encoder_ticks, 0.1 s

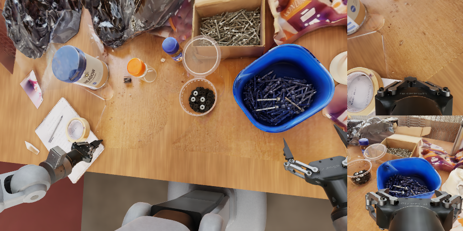R joints -120 72 70 136 19 -32 -38, 303 -325 167, 78 25 -58, 32 -95 2, 102. L joints 96 16 10 -127 -70 7 -24, 244 366 10, 38 -7 -92, -56 -81 -17, 0. Camera 295 -206 732, 7 34 -94, 3 -94 -34
677,2863,2846,3594,2262,1684,1611,102,3146,2231,2159,598,1250,2130,1777,0

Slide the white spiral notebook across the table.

677,2863,2846,3594,2262,1684,1611,102,3172,2277,2230,584,1298,2073,1767,0
